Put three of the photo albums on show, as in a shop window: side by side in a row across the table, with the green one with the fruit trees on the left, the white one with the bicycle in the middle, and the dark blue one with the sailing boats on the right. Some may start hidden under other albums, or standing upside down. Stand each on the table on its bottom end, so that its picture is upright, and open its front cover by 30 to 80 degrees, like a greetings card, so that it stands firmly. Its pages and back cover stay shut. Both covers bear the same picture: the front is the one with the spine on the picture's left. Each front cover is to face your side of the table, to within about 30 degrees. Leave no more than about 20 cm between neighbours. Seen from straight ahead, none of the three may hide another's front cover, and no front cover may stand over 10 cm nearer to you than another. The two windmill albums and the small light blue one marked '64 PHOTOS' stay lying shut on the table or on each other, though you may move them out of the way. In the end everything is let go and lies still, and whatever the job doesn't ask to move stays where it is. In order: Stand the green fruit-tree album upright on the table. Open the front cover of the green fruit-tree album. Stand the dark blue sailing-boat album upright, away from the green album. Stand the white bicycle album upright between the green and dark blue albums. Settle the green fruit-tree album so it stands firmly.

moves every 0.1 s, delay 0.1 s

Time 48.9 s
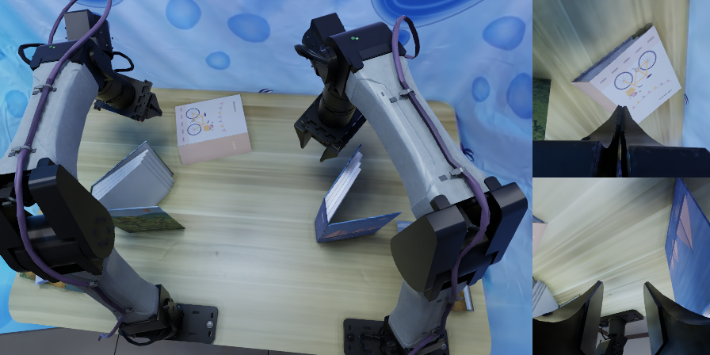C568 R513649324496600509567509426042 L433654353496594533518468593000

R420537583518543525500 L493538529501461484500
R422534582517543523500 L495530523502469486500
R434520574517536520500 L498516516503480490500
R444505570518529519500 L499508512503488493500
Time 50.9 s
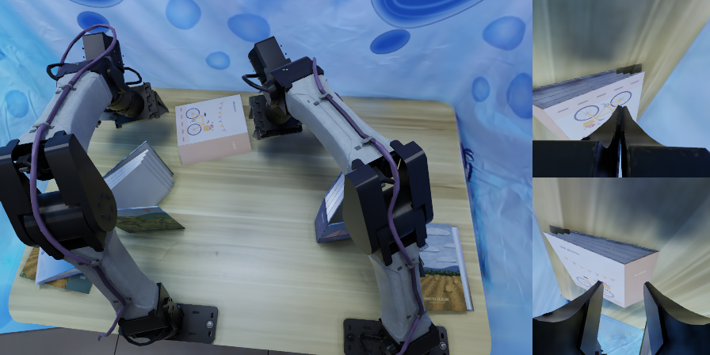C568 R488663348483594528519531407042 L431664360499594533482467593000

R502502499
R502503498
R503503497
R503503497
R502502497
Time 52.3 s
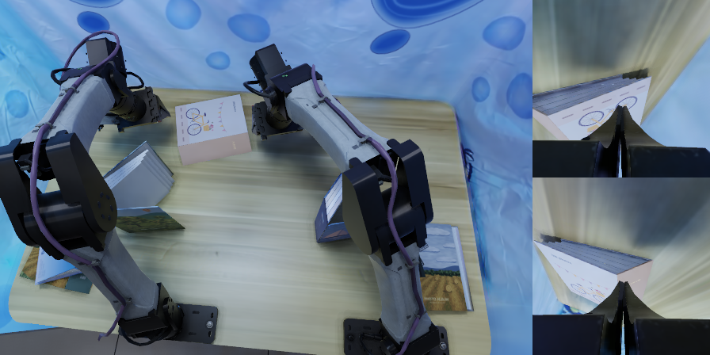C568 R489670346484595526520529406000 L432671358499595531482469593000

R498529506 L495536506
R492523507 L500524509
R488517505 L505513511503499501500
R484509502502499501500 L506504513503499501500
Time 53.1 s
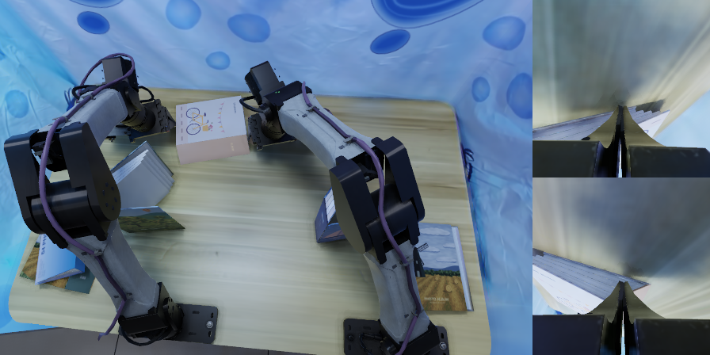C568 R484678344484595525523529407000 L432680361498595532477469592000

R465498472502490501500 L508496535502493497500
R462491477503490502500 L512497529500492496500
R461491476503490502500 L514498525499492496500
R459491479503490501500 L518499521498492495500
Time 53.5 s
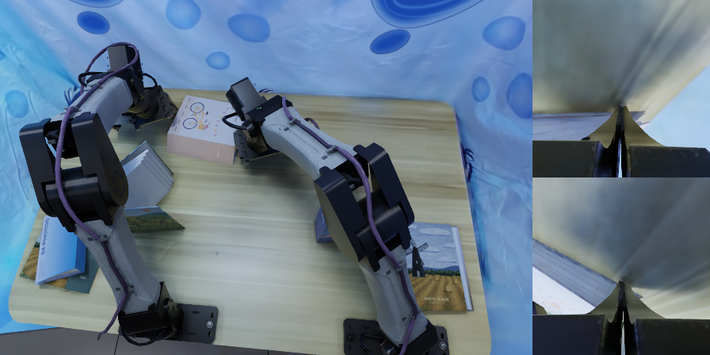C568 R474680335482596523531528409000 L433679372498593535469466589000

R459491483503490501500 L520500518497492495500
R459491491503491502500 L522499515497491495500
R458493495502491501500 L523499513497491495500
R467498497501493500500 L520500508497493496500
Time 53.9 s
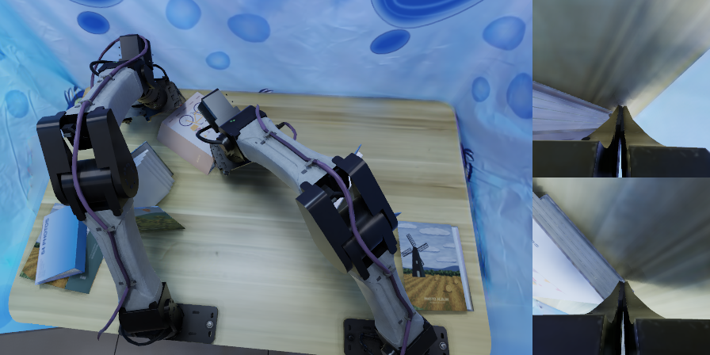C568 R460677330477595523541531414000 L439678379499593536460467585000

R475499497500494499500 L516502505497494497500
R492497492500496499500 L506500507497496498500
R502494489 L498497511497498499500
R506477489 L496480510
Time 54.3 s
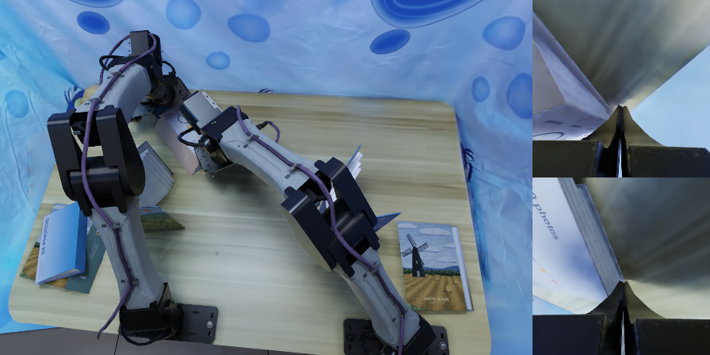C568 R457679328478595521543529415000 L441678382500594535456469584000

R503453492 L496462507
R501442495502498501500 L498456501
R498435498504498502500 L500459498
R498445498504498503500 L500477493496500499500
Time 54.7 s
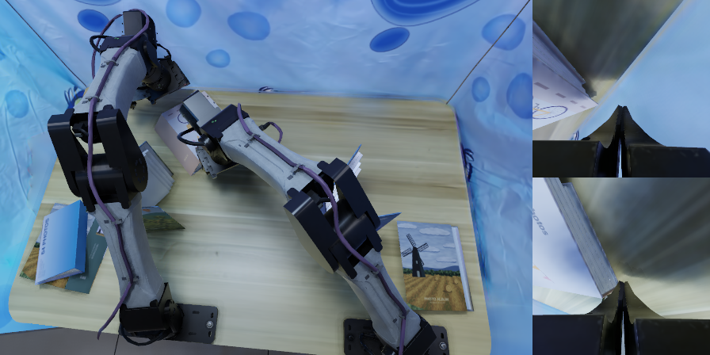C568 R457672327478595521543528414000 L441667385500593537456467584000

R500460496503498502500 L500488492496500499500
R501473495 L500494494497500500500
R500477496 L500494497
R499476497502498501500 L500493499
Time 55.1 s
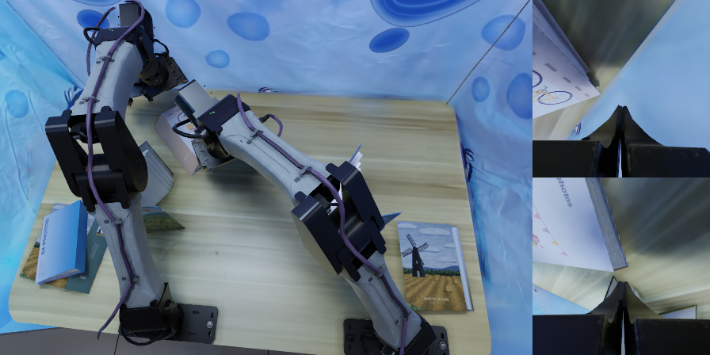C568 R458668327478595521543528414000 L441666383500594533456470585000

R498476498503498502500 L499492501
R498477499503498502500 L499493501
R498482500503498502500 L499495502
R499489501
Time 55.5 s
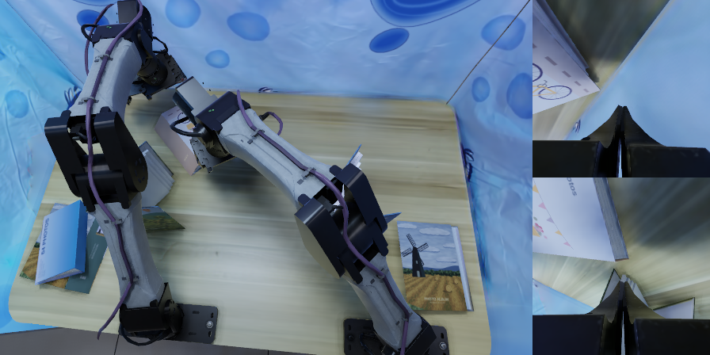C568 R457662326476595523544531416000 L441664383500594533456470585000

R500498500
R500503500
R500503500
R500503500
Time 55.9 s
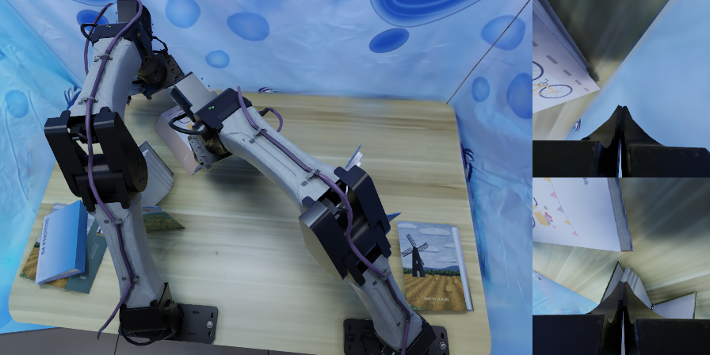C568 R457662326476594523545532416000 L441664383500594533456470585000

R500503500
R500503500
R500503500
R500503500
R500503500
R500503500
R500503500
R500503499
R500503499
R501503499
R501503499
R501503499
R508496498500500499540 L504499495500503503532
R515489496500499499540 L508499490500507507532
R532470493503496498531 L517498479499515516523
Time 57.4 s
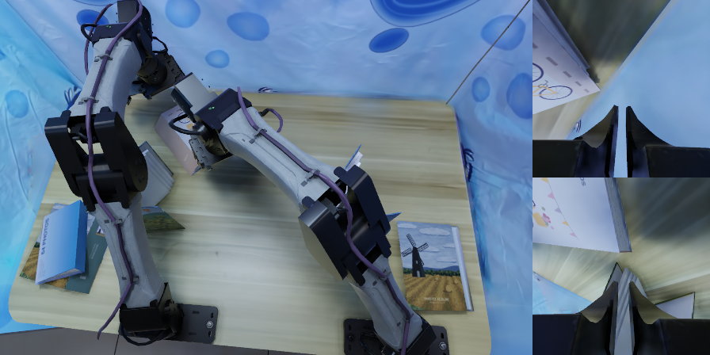C568 R458663325478595521546530416039 L441665383500595532458471586031

R546448492506494498500 L522494470499522525500
R559431491509491498500 L529481469501530531500
R569428493510489496500 L528470475504535534500
R575437490510487493500 L519472479504536535500
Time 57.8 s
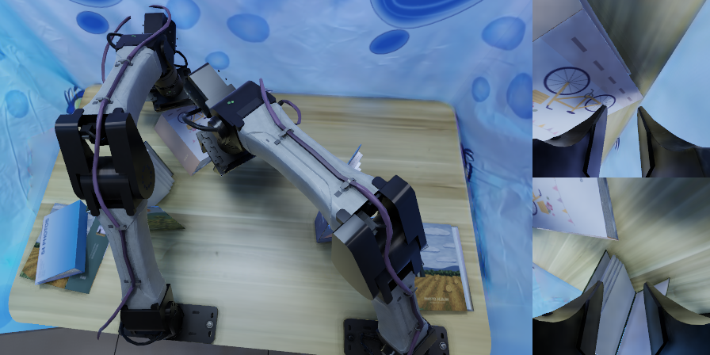C568 R474642322476593528553537424042 L452668371484595529495470595031

R576448486509484489500 L512479479502536536500
R578456483509482486500 L508484480499535537500
R581458482510481484500 L508484481498536538500
R585460481511479482500 L509482483497536538500
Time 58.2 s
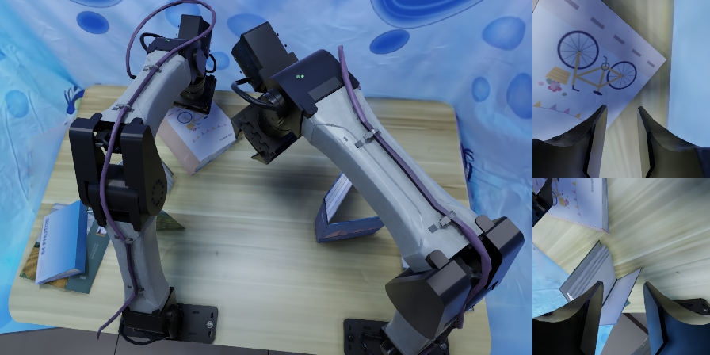C568 R496626318478592534567539437042 L458668365467588533539480590031

R587461480511478480500 L508480484497536538500
R588466479510478478500 L506479486497535538500
R588468480510477476500 L505479486496534538500
R589469480510477475500 L505479488495533538500
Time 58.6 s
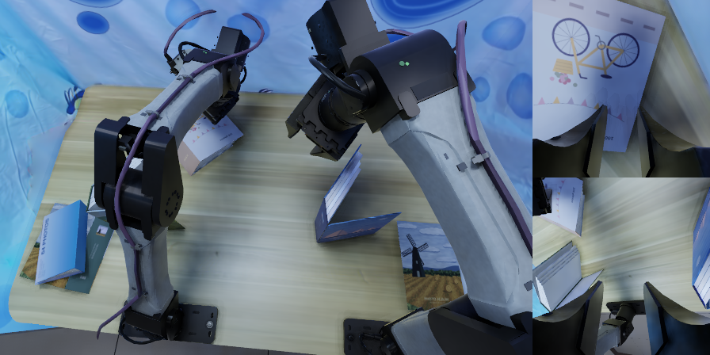C568 R522615312487591539584531456042 L463669359454579541572506569031

R591469480510476475500 L505478490495533539500
R593473479508477475500 L506478490494532540500
R593478478507478476500 L506479490494531540500
R590485478505479477500 L507479491493530541500
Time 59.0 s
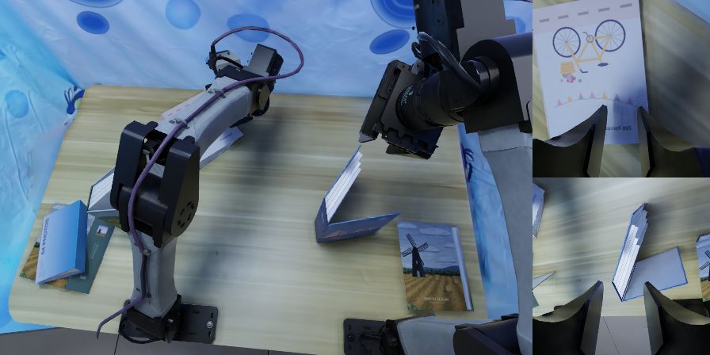C568 R551608307499590544595515473042 L468668356445566551584540538031

R587489478504480480500 L507481491493529541500
R570495481502482484500 L507483492492528542500
R553500485500484488500 L508486491492527543500
R528502492500486493500 L510488491491526543500
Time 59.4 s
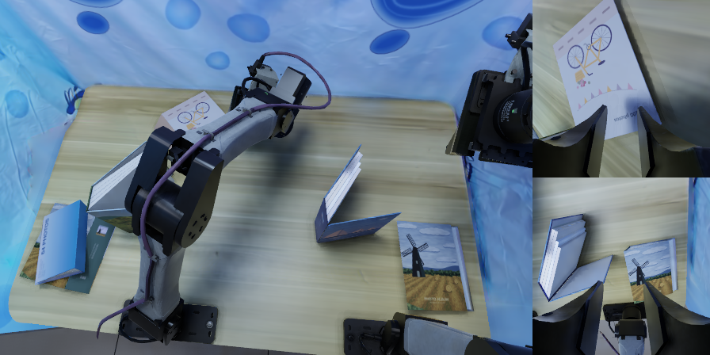C568 R574606301508589546599500483042 L472667353442552562570571506031

R513501497500490497500 L512491491491525544500
R504499500501493499500 L515495490491525542500
R502498500502496500500 L517501489490524541500
R502498500 L515502490492520533500
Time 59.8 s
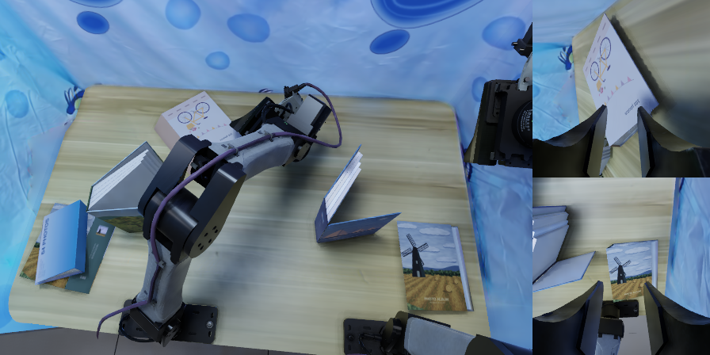C568 R575606301506589546600498491042 L478669349444540573537591479031

R502498500 L513500492495515525500
R502498500 L506495495500508516500
R502498500 L501493497502504510500
L498495496503501507500
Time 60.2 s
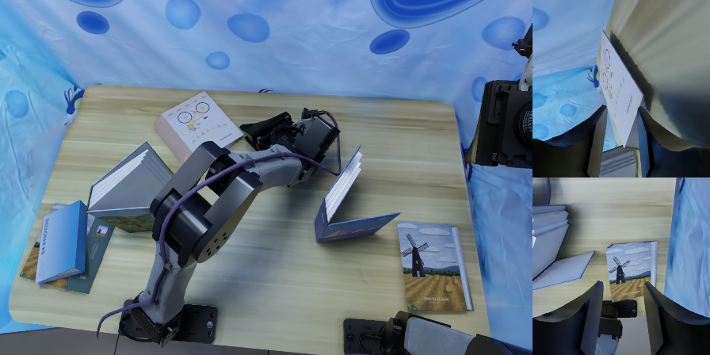C568 R576606301505589546600498491042 L481669349448536577522593472031

L496497494503500505500
L496497493503499504500
L496498492503498504500
R500500502 L497497494503499503500
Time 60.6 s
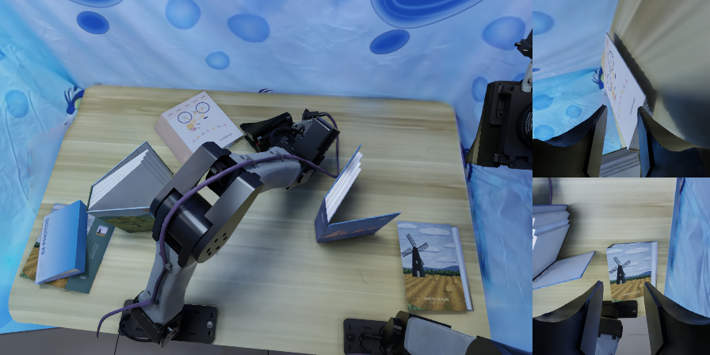C568 R575606300505588546600499492042 L480669349447534578519594472031

R500500502 L499496496
R501500502 L499498498
R501499502 L500497500
R501499502 L501497501
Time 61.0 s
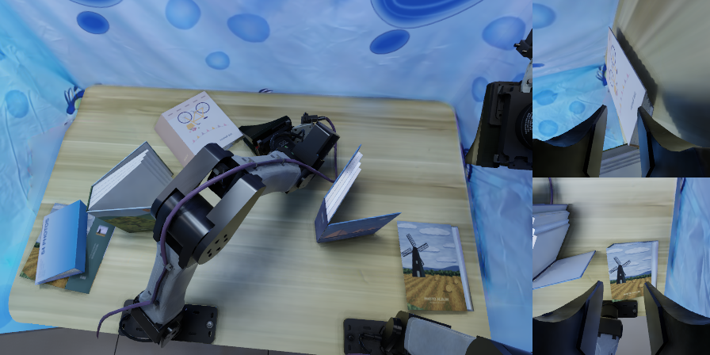C568 R575606300505588546600499492042 L480669348446531578517595474031

R500499502 L501497501
L501498500
L501498500
L501498500
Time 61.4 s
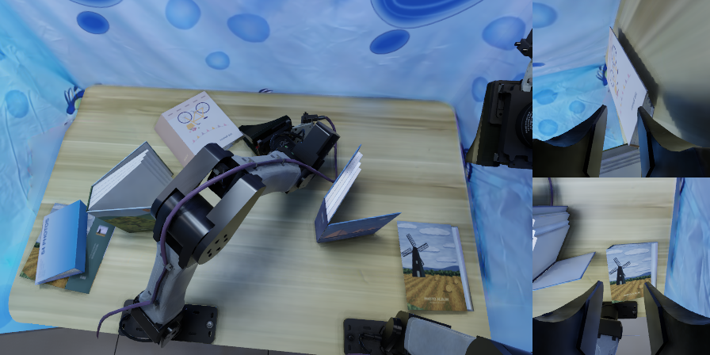C568 R576606301505588547600499492042 L480668348446531578517595474031

L501498500
L500498500
L500498501
L500498500
L500498500
L500498501
L500498500
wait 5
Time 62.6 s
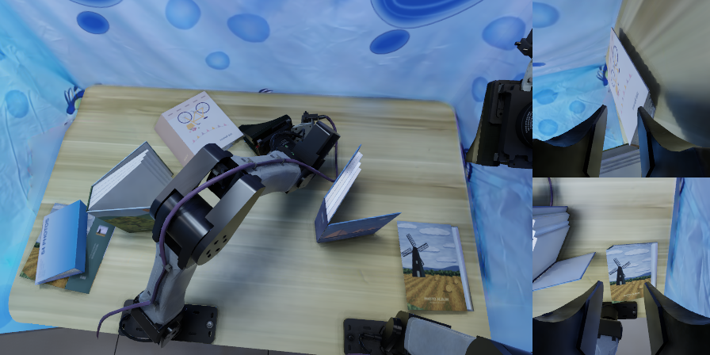C568 R576606301505588547600499492042 L480668348446531578517595475031

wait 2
L498506500499501499500
L497510500
L495516501500503497500
L494520503501504495500
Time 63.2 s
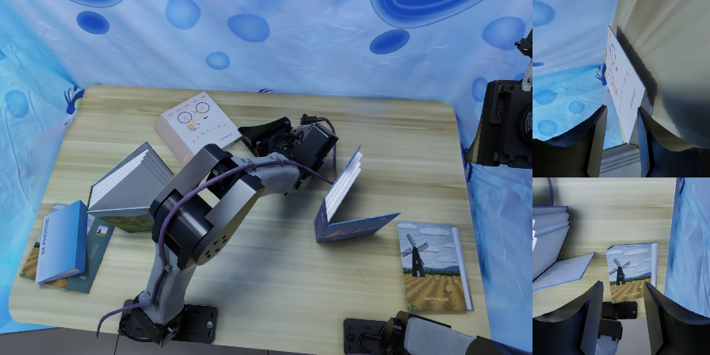C568 R576606301505588547600499492042 L479670347447532579517595473031

L496516504501504496500
L499509508502503496500
L501504511503502496500
L498504513502501497500
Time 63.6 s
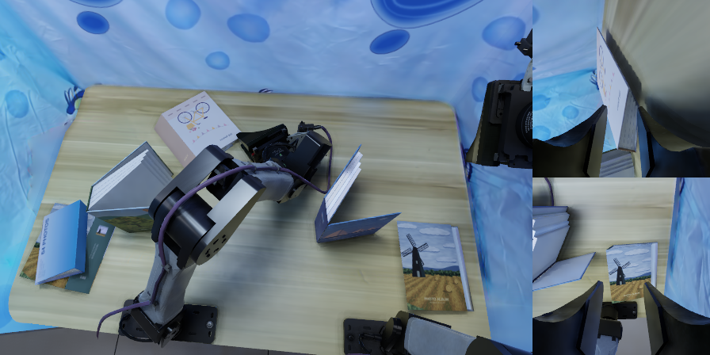C568 R576606301505588547600499492042 L479673347450533580518595473031

L494505514
L494505512
L494506512
L496507511
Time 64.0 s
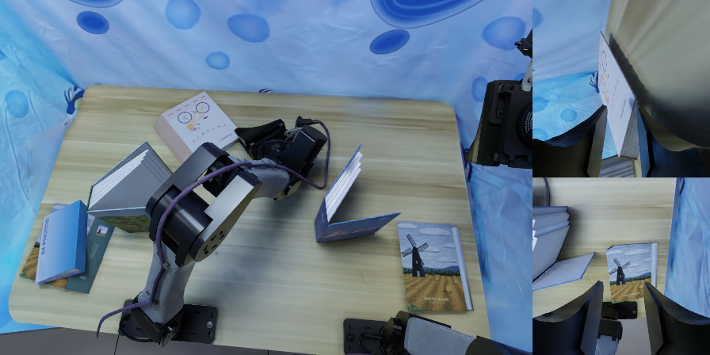C568 R576606301505588547600499491042 L477673350451532581519595474031

L496508512
L495508512
L495508512
L495509513
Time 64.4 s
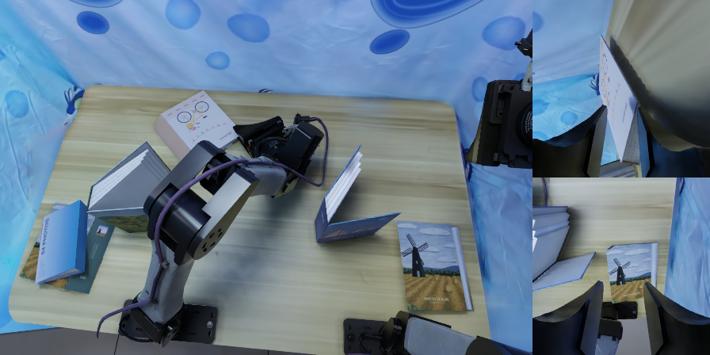C568 R576606301505588547600499491042 L476672351451533581520594474031

L496509511
L497509509
L498510507
L499510506
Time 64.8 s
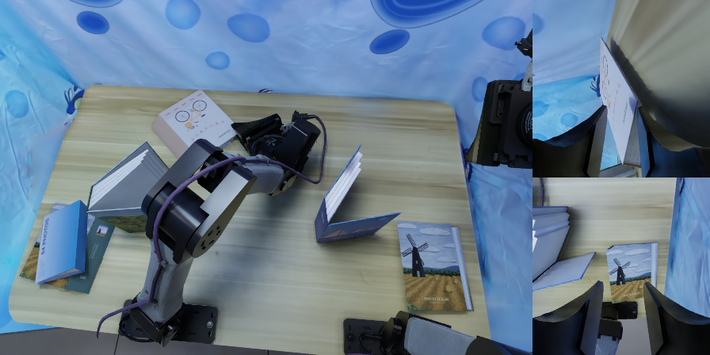C568 R576606301505588547600499491042 L475672352451533581519594474031

L499510506
L499510506
L499510506
L500507505
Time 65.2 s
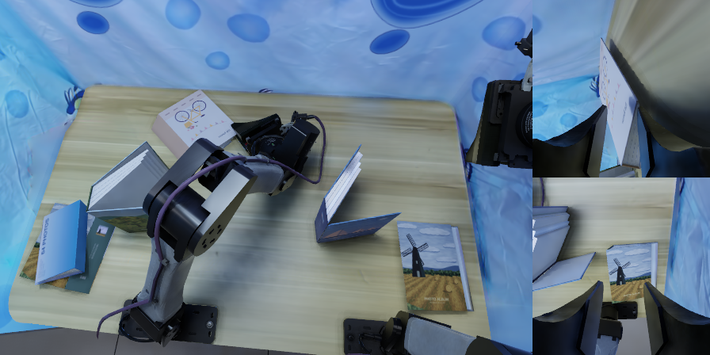C568 R576606301505588547600499491042 L474674353451533581519594473031

L502502504
L504498503
L504498502
L502500500
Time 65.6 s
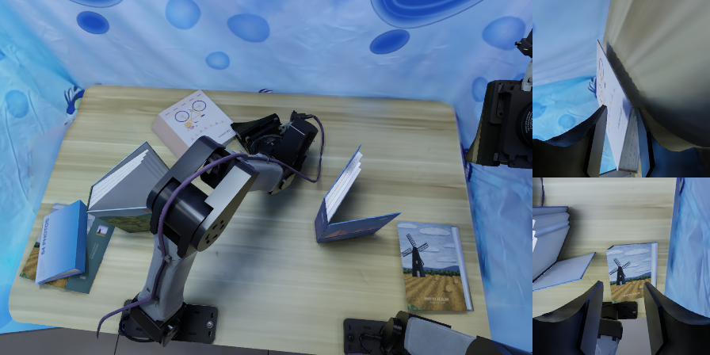C568 R576606301505588547600499491042 L474675354451533581520594474031

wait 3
L501501499500499500500
L502501500500497500500
L502501501500496500500
L501501500499494501500
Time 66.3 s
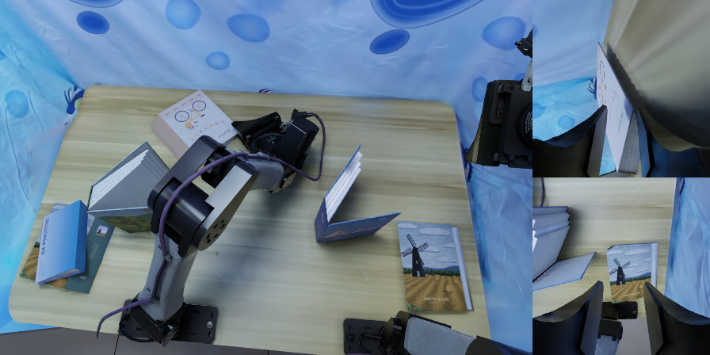C568 R576606301505588547600499491042 L476674356451533581521594475031

L495501498499495502500
L491502498498495503500
L488501497499496503500
L489501498499497503500
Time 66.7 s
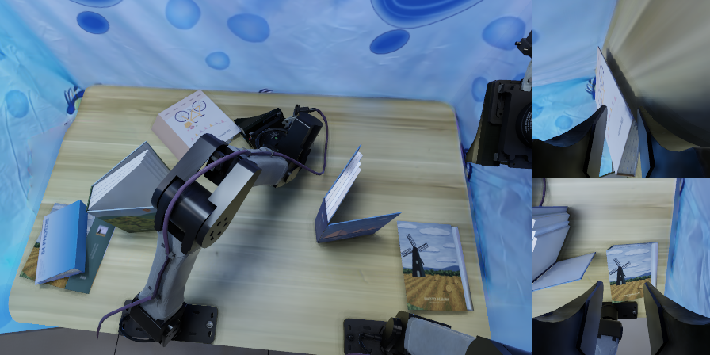C568 R576606301505588547600499491042 L476675357450533580523594475031

L491500498499497503500
L491500498499497503500
L493500497499497502500
L493500497499498502500
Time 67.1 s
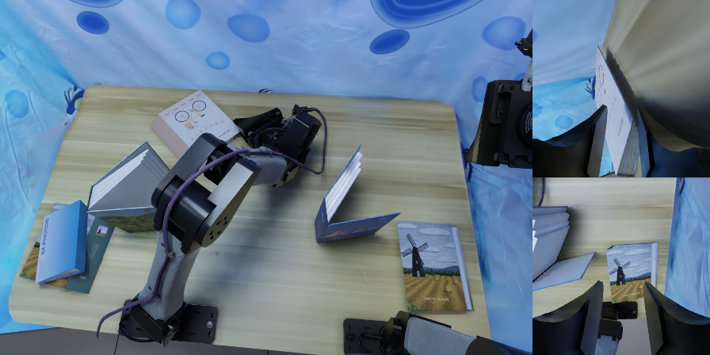C568 R576606301505588547600499491042 L476675357450533580523594475031

L493500497499498503500
L493500497499498503500
L494500497499498502500
L495501497499498502500
L496501497
L497500498
